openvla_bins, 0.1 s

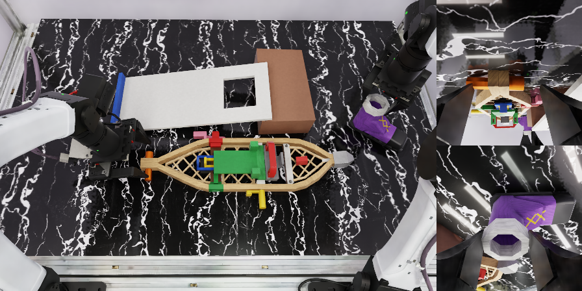R 376 -101 760, 12 29 95, 81 52 -26, 53. L -180 30 763, 26 40 88, -2 -91 42, 82. Camera 724, 1 -45 -89

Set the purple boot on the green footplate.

111 127 117 129 123 122 119 127 128 126 128 128 128 248
